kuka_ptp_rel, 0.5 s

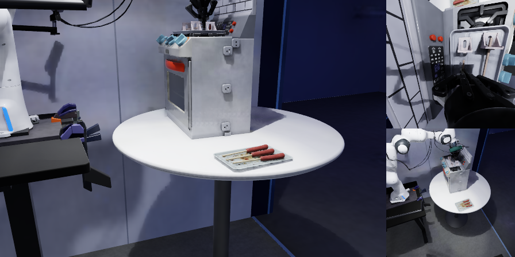R joints 4 22 1 -83 -5 116 -74, 721 38 409, 18 -6 -98, -97 17 -18, 5. Camera 134 -1094 367, 41 86 -29, 90 -43 0

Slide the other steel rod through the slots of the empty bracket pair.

PTP_REL {A1 -0.94, A2 -0.38, A3 0.00, A4 -0.52, A5 0.44, A6 -0.01, A7 -1.14}
GRIP(0.0)
